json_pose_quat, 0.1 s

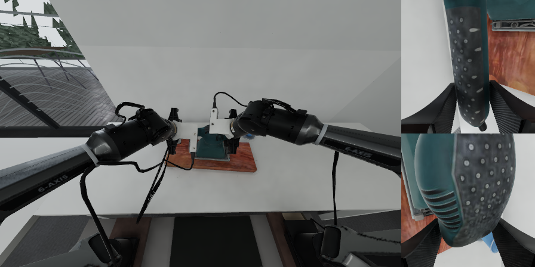R 348 -73 179, 53 2 -85, 85 -7 53, 61. L 357 139 188, 65 -7 -75, -75 4 -66, 37. Camera 32 55 526, 68 -3 -73, -2 -100 2
{"right": {"position": [0.348, -0.073, 0.179], "rotation": [0.182, 0.701, 0.657, 0.208], "gripper": 0.061}, "left": {"position": [0.357, 0.139, 0.188], "rotation": [0.229, -0.640, 0.684, -0.266], "gripper": 0.037}}

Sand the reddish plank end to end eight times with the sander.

{"right": {"position": [0.355, -0.026, 0.178], "rotation": [0.180, 0.700, 0.655, 0.219], "gripper": 0.024}, "left": {"position": [0.363, 0.198, 0.189], "rotation": [0.246, -0.663, 0.663, -0.244], "gripper": 0.000}}
